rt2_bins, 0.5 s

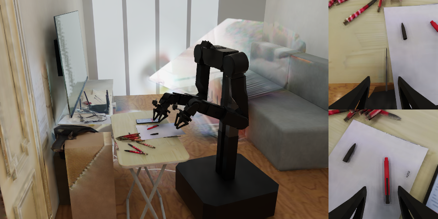R 404 -63 57, 58 24 -78, 37 -93 -1, 49. L 334 118 78, 61 -10 -78, -15 -99 0, 44. Camera 988 1685 803, -32 -88 -34, -94 34 0

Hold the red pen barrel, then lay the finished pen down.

0 128 128 128 128 128 128 127 128 128 128 128 128 128 141
